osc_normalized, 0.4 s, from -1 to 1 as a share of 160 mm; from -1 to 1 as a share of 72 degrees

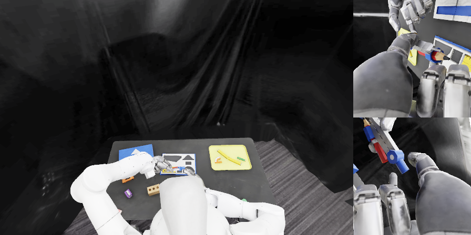R 413 -23 185, 46 77 45, -60 -11 80, 37, tips -48 -73 200, -45 -118 199, -22 -77 99, -3 -78 93, 16 -85 82. L 423 61 195, -42 -69 -59, 68 19 -71, 36, tips -51 70 198, -51 117 198, -28 75 100, -8 77 94, 9 86 86. Camera -46 25 1231, 66 -2 -75, -7 -100 -3

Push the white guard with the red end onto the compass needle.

[0.025, 0.068, -0.022, 0.085, -0.058, -0.025, 0.17, 0.000, 0.000, 0.000, 0.000, 0.000, 0.000, 0.000, 0.000, 0.000, 0.000, 0.000, 0.000, 0.000, 0.000, 0.000, 0.000, 0.000, 0.000, 0.000, 0.000, 0.000, 1.00, 0.000, 0.000, 0.000, 0.000, 0.000, 0.000, 0.000, 0.000, 0.000, 0.000, 0.000, 0.000, 0.000, 0.000, 0.000]
